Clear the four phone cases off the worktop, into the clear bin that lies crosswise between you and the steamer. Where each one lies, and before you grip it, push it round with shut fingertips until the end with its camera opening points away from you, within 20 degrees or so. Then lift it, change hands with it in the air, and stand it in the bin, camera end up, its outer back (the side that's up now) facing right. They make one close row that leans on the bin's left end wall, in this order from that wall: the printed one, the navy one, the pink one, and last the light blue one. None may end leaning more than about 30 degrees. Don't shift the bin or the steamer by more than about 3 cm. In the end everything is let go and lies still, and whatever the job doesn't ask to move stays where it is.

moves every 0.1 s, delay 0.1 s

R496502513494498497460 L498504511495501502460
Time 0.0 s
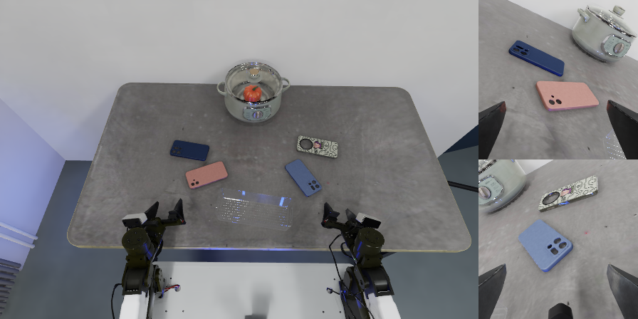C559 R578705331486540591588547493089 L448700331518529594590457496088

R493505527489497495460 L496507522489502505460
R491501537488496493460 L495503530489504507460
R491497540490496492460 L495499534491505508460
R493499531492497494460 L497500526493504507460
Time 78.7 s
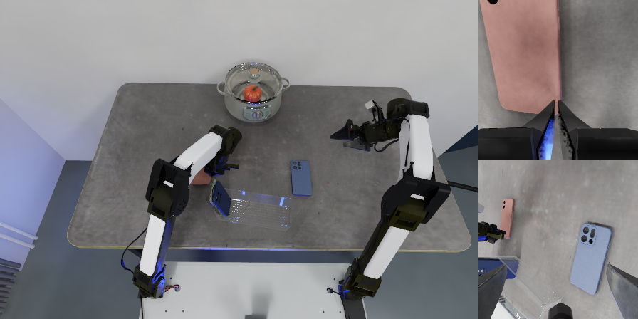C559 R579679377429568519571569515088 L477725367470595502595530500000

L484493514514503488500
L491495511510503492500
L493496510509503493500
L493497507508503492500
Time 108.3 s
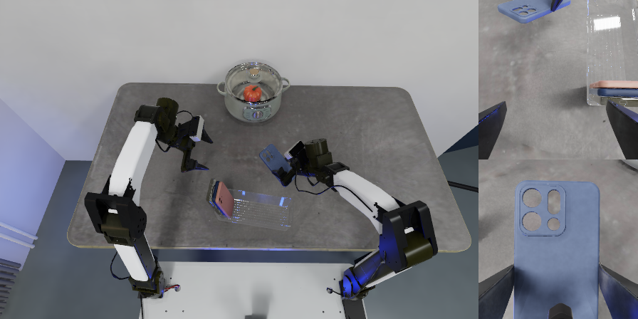C559 R530703366441569541563509577071 L479679356564577505493512401087

R478483499511479508490 L522493507
R478482499511479508490 L521494507
R478481499512479508490 L521494507
R478482498511479508490 L521494507
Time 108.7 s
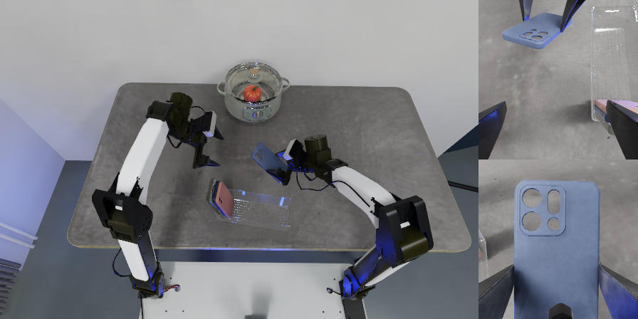C559 R523698365426559532542503591071 L487676357564577505493512401087

R486487498508487505490 L512497506
R487489497506488505490 L510498505
R487488497506488505490 L510497506
R485488496506487505490 L511497505
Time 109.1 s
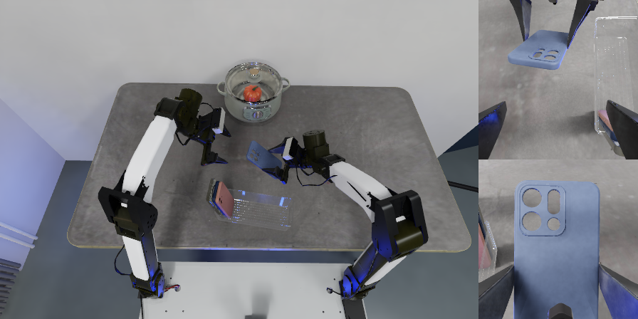C559 R519694365418552525527496596071 L492674358564577505493512401087

R489492496504490503490 L507499504
R491494496503492503490 L506500504
R492494496502493503490 L506500504
R491493496503492503490 L508499504
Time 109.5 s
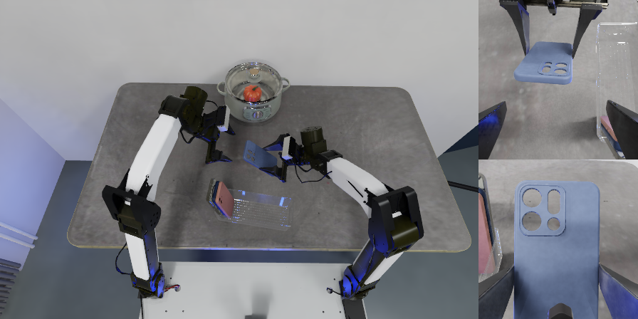C559 R516692364415549520518492598071 L495673358564577505493512401087

R491492497503492503490 L507499504
R491493496503492503490 L507499504
R493495496501494503490 L505500504
R495497496500496502490 L503501503
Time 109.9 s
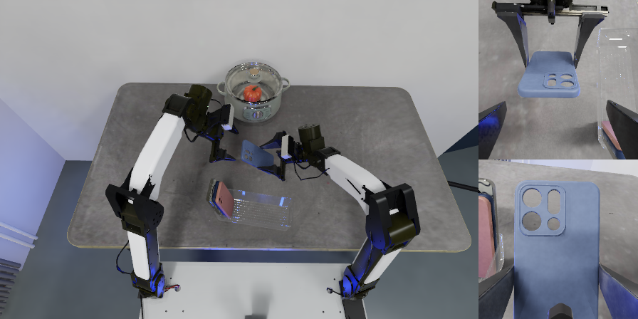C559 R514690364413546515511488599071 L498672359564577505493512401087

R498498497 L501502503
R498497497 L500502503
R498497497 L500502504
R498497498 L500502503
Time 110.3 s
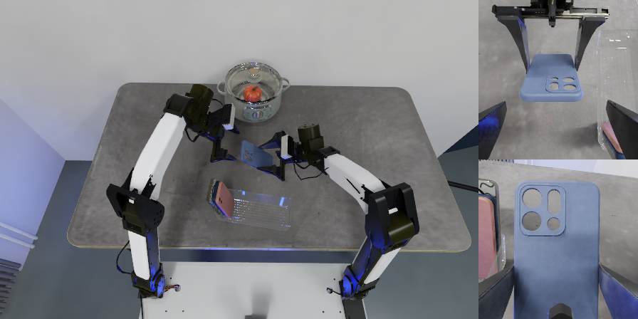C559 R514690363412546514510488599071 L498672359564577505493512401087

R498498498 L500501503
L500501502
hold
hold
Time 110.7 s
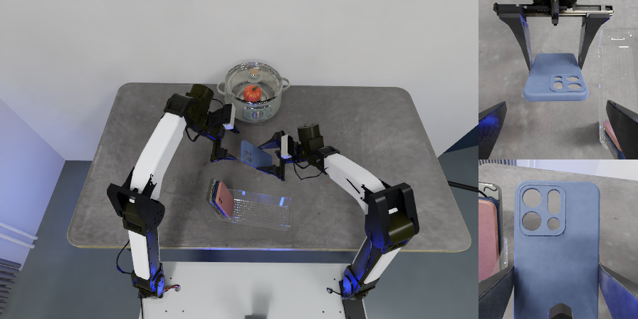C559 R513689363412545513509488599071 L498672360563577506494513401087

hold
hold
L504507501
L508513501
L509513501
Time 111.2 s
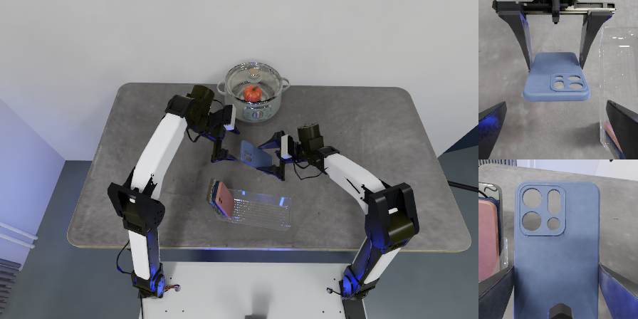C559 R513689363412545513509488599071 L499675360563578505494511401087

L508508501
L507505501
L506503500
L506503500
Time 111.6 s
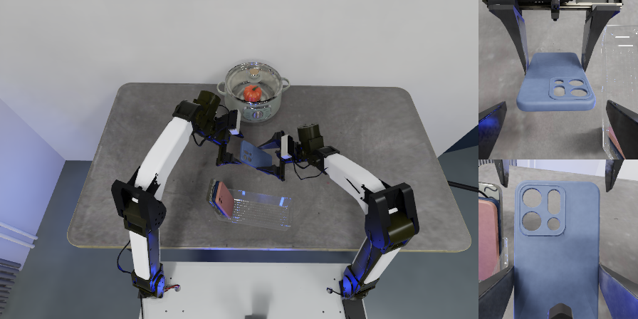C559 R513689363412545513509488599071 L502679360563578505494511401087

L505502501
L505502501
L505503500
L503502500
